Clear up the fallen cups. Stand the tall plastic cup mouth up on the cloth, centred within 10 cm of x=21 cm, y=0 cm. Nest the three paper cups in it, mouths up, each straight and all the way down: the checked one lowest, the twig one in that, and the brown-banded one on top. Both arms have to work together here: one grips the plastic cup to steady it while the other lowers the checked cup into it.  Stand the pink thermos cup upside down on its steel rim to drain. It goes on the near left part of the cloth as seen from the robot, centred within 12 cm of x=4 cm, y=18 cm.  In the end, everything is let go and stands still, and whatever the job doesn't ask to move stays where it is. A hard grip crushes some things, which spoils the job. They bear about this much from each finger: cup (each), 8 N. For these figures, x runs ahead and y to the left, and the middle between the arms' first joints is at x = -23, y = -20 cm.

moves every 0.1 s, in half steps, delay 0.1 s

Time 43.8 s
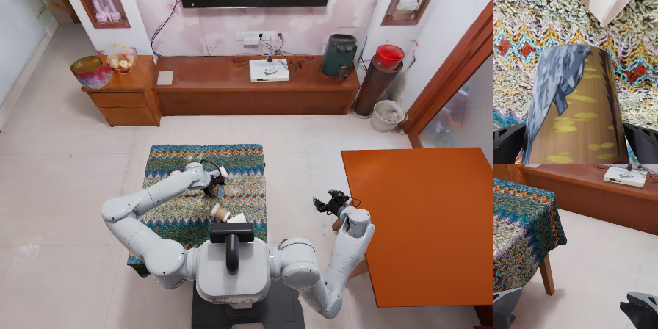C559 R590794385466557575591501541079e573780273 L464807405523591535404526496069e386731336

L483500492533516501500
L481502493533516501500
L482508490531518502500
L481508493531518502500
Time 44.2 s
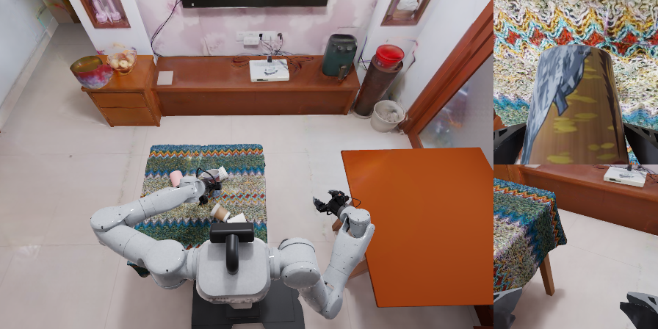C559 R590794385466557575591501541079e573780273 L460806406528580554404523516069e380731326

L479514493531516504500
L479516493533516503500
L480522491531516502500
L476526491531516502500
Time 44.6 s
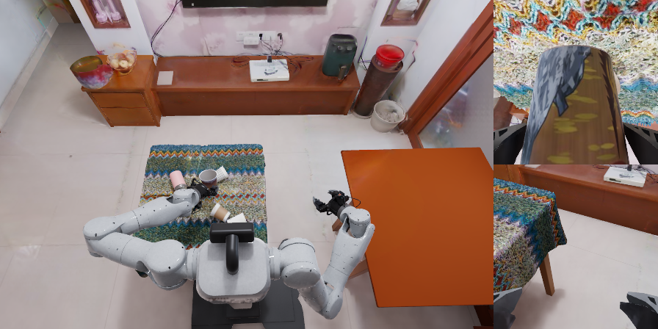C559 R590794385466557575591501541079e573780273 L456807406535564568407515533069e376732318

L473534496531516504500e494518471
L471542494529514504500
L479530495516506502500
L487530496508504501500
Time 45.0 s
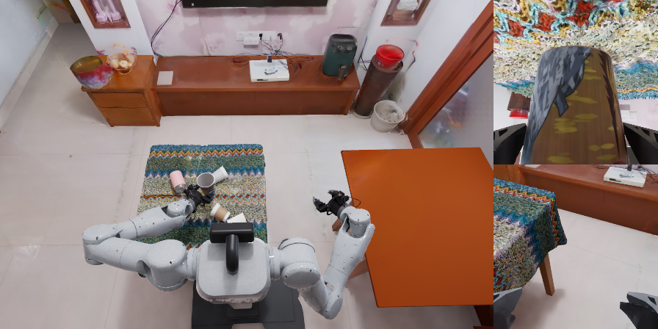C559 R590794385466557575591501541079e573780273 L451813405540551576410505544069e376735314

L496526501510504501500
L496530499506504501500
L498522498504504501500
L498516498506502501500
